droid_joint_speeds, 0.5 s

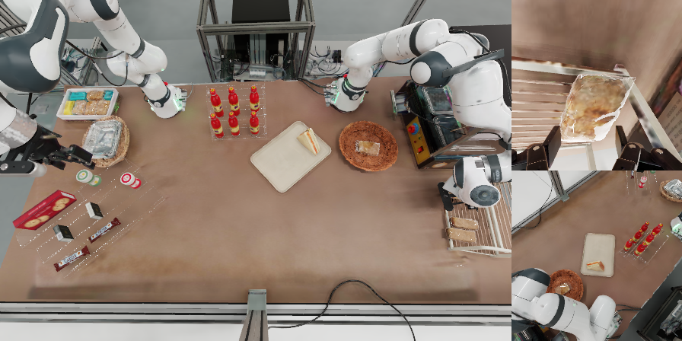R joints 21 44 6 -90 42 125 82, 567 417 83, -26 55 -80, -97 -15 21, 62. Camera 843 -492 1067, -37 -3 -93, 0 100 -3

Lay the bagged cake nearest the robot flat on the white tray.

[0.00, 0.05, 0.01, 0.02, 0.01, 0.03, -0.03, 0.29]
